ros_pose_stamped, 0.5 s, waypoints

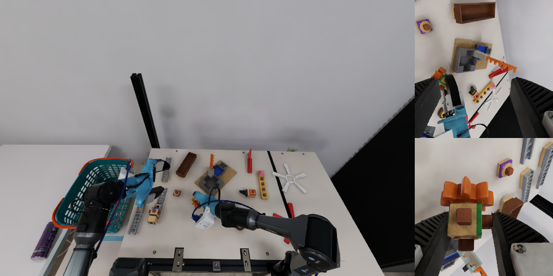R 266 47 89, 56 41 -72, 23 75 61, 43. L 257 187 278, 62 -41 -67, 62 -26 73, 76. Camera -87 36 853, 70 -2 -71, 1 -100 3
right_pose: {position: {x: 0.2663, y: 0.0467, z: 0.0895}, orientation: {x: 0.206, y: 0.905, z: 0.284, w: 0.242}}
right_gripper: {position: 0.0428}
left_pose: {position: {x: 0.2573, y: 0.1870, z: 0.2784}, orientation: {x: 0.777, y: 0.482, z: 0.169, w: 0.368}}
left_gripper: {position: 0.0757}

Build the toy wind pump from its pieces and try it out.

right_pose: {position: {x: 0.2701, y: 0.0464, z: 0.0806}, orientation: {x: 0.096, y: 0.929, z: 0.135, w: 0.332}}
right_gripper: {position: 0.0000}
left_pose: {position: {x: 0.2570, y: 0.1841, z: 0.2793}, orientation: {x: 0.777, y: 0.478, z: 0.168, w: 0.373}}
left_gripper: {position: 0.0763}
